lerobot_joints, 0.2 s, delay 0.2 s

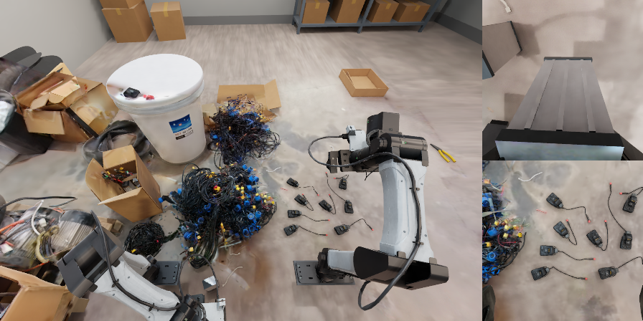R joints -12 76 99 -84 -5 -11, 275 -366 514, 49 -1 -87, 1 -100 1, 98. L joints -123 90 43 -44 -1 -42, -124 132 204, 2 0 -100, -99 -15 -2, 48. Camera -112 -26 1025, 62 1 -78, 0 -100 -1
{"right_j1.pos": -11.7, "right_j2.pos": 76.1, "right_j3.pos": 98.8, "right_j4.pos": -83.6, "right_j5.pos": -5.2, "right_j6.pos": -11.0, "right_grip.pos": 100, "left_j1.pos": -123.3, "left_j2.pos": 90.2, "left_j3.pos": 43.3, "left_j4.pos": -44.0, "left_j5.pos": -0.8, "left_j6.pos": -42.0, "left_grip.pos": 49}

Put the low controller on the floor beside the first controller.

{"right_j1.pos": -11.7, "right_j2.pos": 76.1, "right_j3.pos": 98.8, "right_j4.pos": -83.6, "right_j5.pos": -5.2, "right_j6.pos": -11.0, "right_grip.pos": 100, "left_j1.pos": -123.4, "left_j2.pos": 112.1, "left_j3.pos": 36.5, "left_j4.pos": -19.0, "left_j5.pos": -0.7, "left_j6.pos": -43.7, "left_grip.pos": 33}
